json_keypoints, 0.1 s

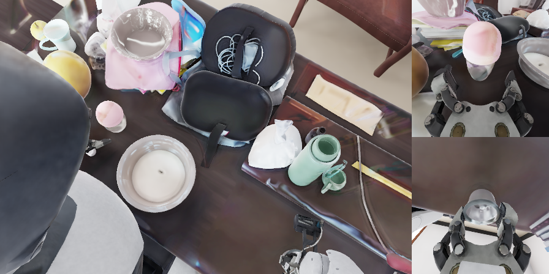R 241 -438 72, 4 5 -100, 31 -95 -3, 72. L 269 265 65, 92 -37 -16, -37 -93 3, 112. Camera 151 -205 1007, 27 17 -95, 55 -84 0
{"right": {"points": [235.7, -443.2, 191.6, 226.6, -393.7, 73.3, 254.9, -481.4, 70.4]}, "left": {"points": [159.5, 309.1, 83.5, 245.1, 203.5, 66.7, 293.8, 326.2, 62.7]}}

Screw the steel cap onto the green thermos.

{"right": {"points": [228.8, -433.0, 201.9, 232.9, -392.1, 86.2, 250.8, -440.6, 81.3]}, "left": {"points": [128.4, 317.1, 99.2, 209.6, 208.2, 82.0, 262.5, 328.8, 74.6]}}
